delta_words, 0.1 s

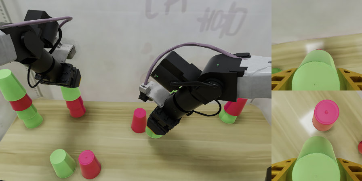R 76 417 295, -33 91 25, 59 -1 81, 47. L -215 372 408, 6 87 48, 99 1 -14, 47. Camera 544, 2 71 71, 100 -2 0

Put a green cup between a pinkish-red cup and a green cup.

R left 27 down 21 near 14 tipnear 1 ccw 6 tipright 1 close 11 L right 1 up 33 away 7 tipaway 2 close 10
